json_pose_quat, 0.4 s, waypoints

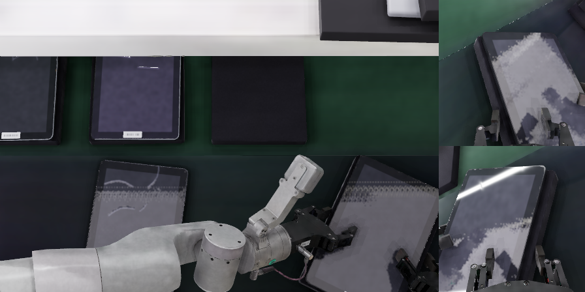R 265 -274 54, 78 25 -58, -7 -88 -47, 52. L 329 -144 57, 30 -77 -57, -65 -60 46, 52. Camera 132 53 1098, 31 -1 -95, -2 -100 0
{"right": {"position": [0.265, -0.274, 0.054], "rotation": [0.202, -0.879, 0.134, -0.411], "gripper": 0.052}, "left": {"position": [0.329, -0.144, 0.057], "rotation": [0.363, 0.846, -0.261, 0.291], "gripper": 0.052}}

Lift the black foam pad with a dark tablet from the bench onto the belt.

{"right": {"position": [0.299, -0.273, 0.071], "rotation": [0.217, -0.878, 0.111, -0.412], "gripper": 0.050}, "left": {"position": [0.351, -0.153, 0.073], "rotation": [0.364, 0.849, -0.245, 0.295], "gripper": 0.050}}
